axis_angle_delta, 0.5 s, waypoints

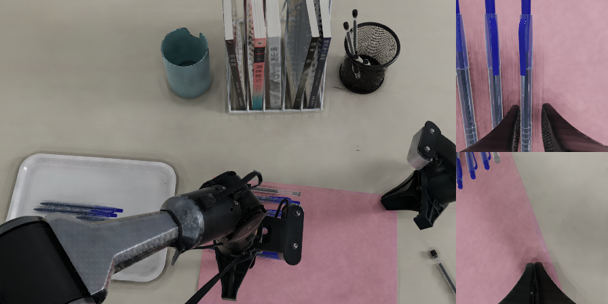R 288 -240 14, -5 69 -72, 80 -40 -44, 0. L 203 -1 17, -1 -3 -100, -99 13 0, 18. Camera 3 -4 853, 40 2 -92, 1 -100 -2

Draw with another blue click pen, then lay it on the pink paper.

right position: -0.1 -0.3 -0.5; rotation: -0.99 0.04 0.11 1.3
left position: 1.1 4.1 3.3; rotation: 0.59 0.08 -0.80 1.9; gripper: 3.0
